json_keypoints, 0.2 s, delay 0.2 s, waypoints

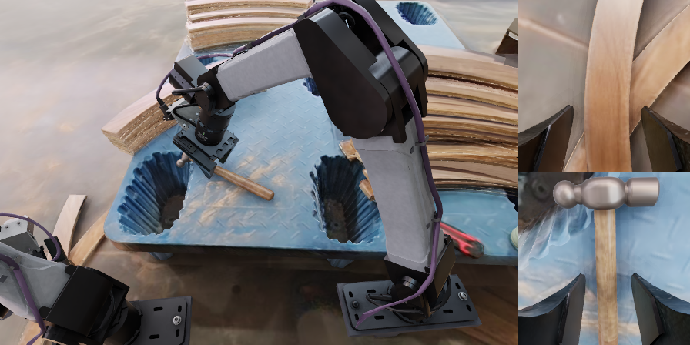R 324 93 159, 24 33 -91, 81 -59 -1, 47. L 159 461 29, 73 22 -65, 30 -95 1, 70. Camera -137 12 666, 65 -3 -76, -7 -100 -2
{"right": {"points": [295.6, 52.6, 268.8, 296.9, 112.5, 159.5, 351.0, 72.6, 159.0]}, "left": {"points": [71.8, 434.4, 107.4, 172.7, 418.2, 29.9, 145.5, 504.3, 29.1]}}

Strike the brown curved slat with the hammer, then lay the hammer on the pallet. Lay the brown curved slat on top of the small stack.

{"right": {"points": [292.8, 52.4, 266.4, 295.2, 110.1, 156.6, 345.8, 72.0, 156.0]}, "left": {"points": [72.0, 433.8, 107.4, 172.5, 420.9, 29.9, 145.5, 502.7, 29.2]}}
